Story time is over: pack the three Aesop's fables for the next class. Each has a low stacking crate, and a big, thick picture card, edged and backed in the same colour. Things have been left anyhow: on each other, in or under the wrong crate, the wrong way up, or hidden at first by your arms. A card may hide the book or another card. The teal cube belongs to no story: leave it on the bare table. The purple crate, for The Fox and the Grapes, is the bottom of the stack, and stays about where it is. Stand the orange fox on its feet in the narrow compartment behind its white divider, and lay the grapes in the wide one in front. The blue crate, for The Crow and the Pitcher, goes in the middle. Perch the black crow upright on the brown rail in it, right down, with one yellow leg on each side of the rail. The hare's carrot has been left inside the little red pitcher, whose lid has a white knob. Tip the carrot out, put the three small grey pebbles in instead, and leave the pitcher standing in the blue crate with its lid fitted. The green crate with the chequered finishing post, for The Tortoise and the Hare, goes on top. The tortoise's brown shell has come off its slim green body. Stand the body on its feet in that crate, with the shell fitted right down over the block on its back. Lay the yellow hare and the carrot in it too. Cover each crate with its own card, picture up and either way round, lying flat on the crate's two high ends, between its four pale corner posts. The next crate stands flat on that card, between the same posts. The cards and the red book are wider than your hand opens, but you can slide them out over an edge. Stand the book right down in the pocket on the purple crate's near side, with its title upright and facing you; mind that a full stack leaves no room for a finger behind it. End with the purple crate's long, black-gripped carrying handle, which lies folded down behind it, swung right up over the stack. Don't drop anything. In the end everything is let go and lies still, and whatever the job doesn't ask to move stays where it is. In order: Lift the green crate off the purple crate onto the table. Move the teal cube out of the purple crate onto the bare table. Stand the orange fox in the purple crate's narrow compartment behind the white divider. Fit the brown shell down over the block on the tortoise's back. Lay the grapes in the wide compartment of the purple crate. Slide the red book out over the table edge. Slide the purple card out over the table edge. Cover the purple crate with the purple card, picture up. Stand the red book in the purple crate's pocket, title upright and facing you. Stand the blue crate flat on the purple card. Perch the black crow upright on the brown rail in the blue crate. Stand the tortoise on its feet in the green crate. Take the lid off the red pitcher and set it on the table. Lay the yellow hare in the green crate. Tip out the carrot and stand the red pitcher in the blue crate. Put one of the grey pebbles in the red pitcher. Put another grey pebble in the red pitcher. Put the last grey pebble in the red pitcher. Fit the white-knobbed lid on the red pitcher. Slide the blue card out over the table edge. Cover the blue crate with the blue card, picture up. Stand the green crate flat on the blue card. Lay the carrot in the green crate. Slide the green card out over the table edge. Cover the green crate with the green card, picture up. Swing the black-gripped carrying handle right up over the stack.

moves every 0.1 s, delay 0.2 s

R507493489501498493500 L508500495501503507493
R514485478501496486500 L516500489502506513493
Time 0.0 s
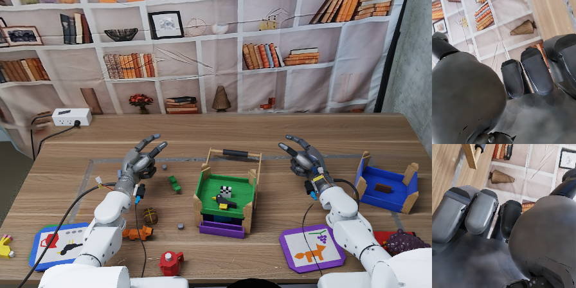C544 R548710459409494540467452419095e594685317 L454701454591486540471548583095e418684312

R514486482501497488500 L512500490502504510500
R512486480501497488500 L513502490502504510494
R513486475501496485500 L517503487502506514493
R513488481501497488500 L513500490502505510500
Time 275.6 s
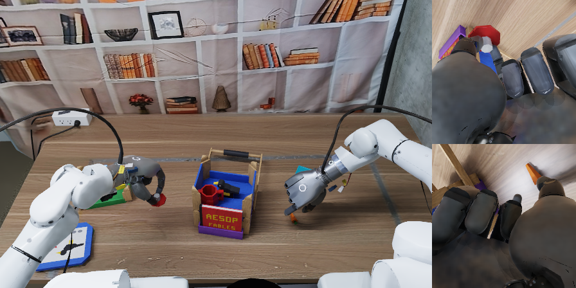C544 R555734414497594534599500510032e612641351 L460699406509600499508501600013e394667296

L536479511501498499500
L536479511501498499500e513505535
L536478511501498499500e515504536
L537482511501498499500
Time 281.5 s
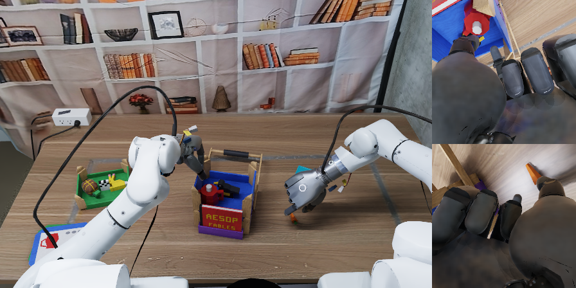C544 R555734414497594534599500510032e612641351 L482693416516598488475516595022e412675326

L461506503496492498500
L474505501497495498500
L472506502497495499506e481486491
L468509500496494499506e477483489
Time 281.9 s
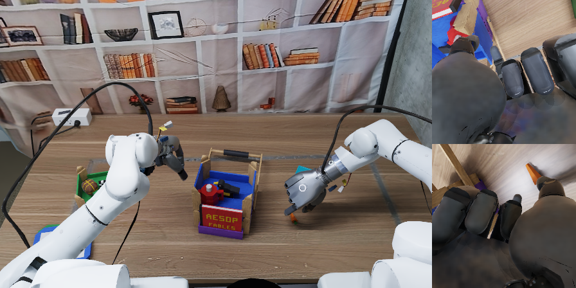C544 R555734414497594534599500510032e612641351 L469694417520597485467521592022e404670323

L458509503497492499500
L473506502498495499500
L472508501497495499500
L469509500496494498500e486488489
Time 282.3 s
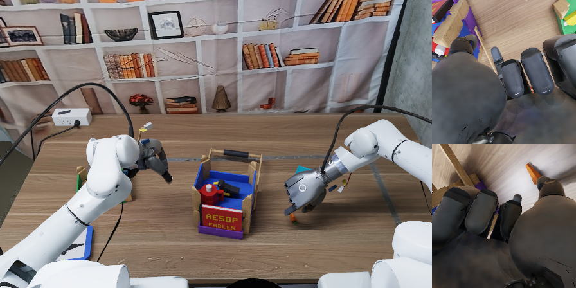C544 R555734414497594534599500510032e612641351 L457698416525595481461527588027e397665318

L460511502495492499500e484486488
L471507502497495500500
L473506501497495499500
L468509500496494498500
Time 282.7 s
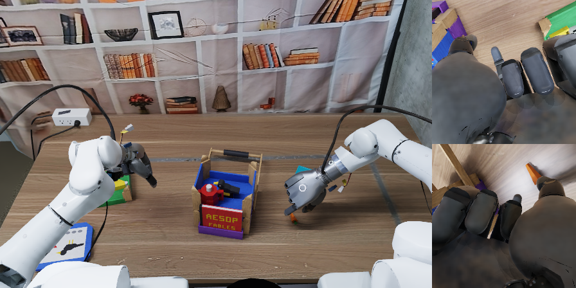C544 R555734414497594534599500510032e612641351 L447701416528594479456533584027e394663314

L460511501496492498500
L473507501497495499500e492492493
L473507500497495499505e492491495
L467508501496494499505
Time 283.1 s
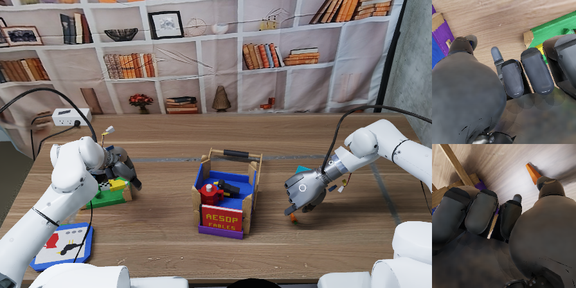C544 R555734414497594534599500510032e612641351 L436705416533591476451539578027e392662310

L460510501495493499500
L474506501497495499500
L474507500497495499500
L469509500496494498500
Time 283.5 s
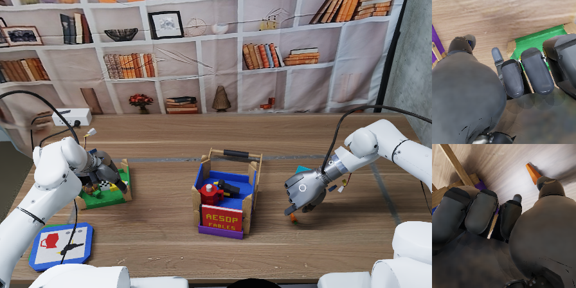C544 R555734414497594534599500510032e612641351 L423709416537589474446544572031e390659308

L461510501495493498500
L474506500497495499500
L474505500497495499500
L469508500496494498500
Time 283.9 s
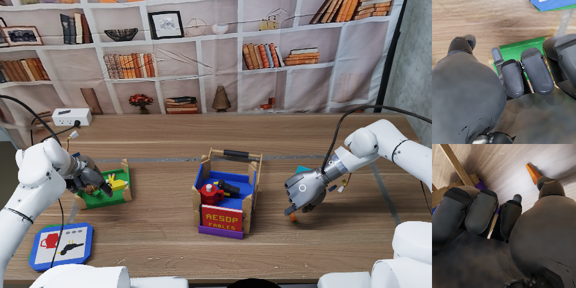C544 R555734414497594534599500510032e612641351 L413712416541587472443549566031e390659308

L461510501495493498500
L475504502497495499500e496491503
L475503503498495499500e496491504
L469508502496494498500
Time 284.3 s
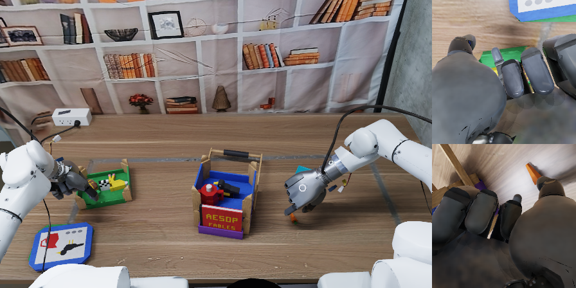C544 R555734414497594534599500510032e612641351 L402716415546584470440554559031e389657309

L462511501495493498500
L476505502497496498500
L479509502497495498500
L476517502496493497500
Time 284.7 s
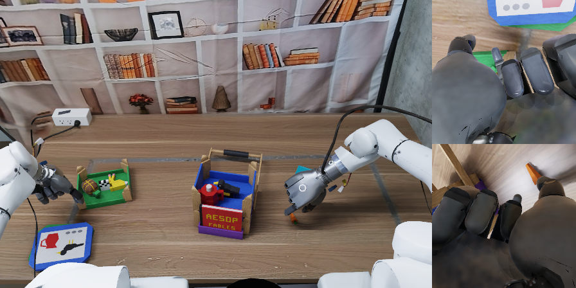C544 R555734414497594534599500510032e612641351 L390720415551581470437559551031e389656312

L474521501495492497500
L483513502496495498500
L493512503497496499500
L498514503498497499500
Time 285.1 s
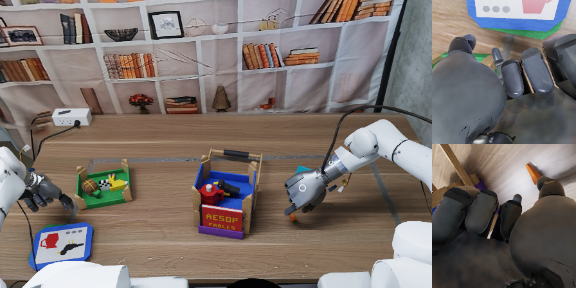C544 R555734414497594534599500510032e612641351 L382727414555577469435563542031e390656315

L500515502498497498500e503501507
L499512502499497499500
L498509501499498500500
L499507501499498499500
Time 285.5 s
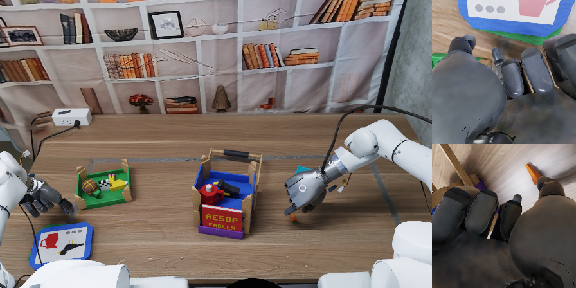C544 R555734414497594534599500510032e612641351 L381733415558576469435566538031e392657318

L500507502
L499506502499498500500
L499505502
L500505502499498499500
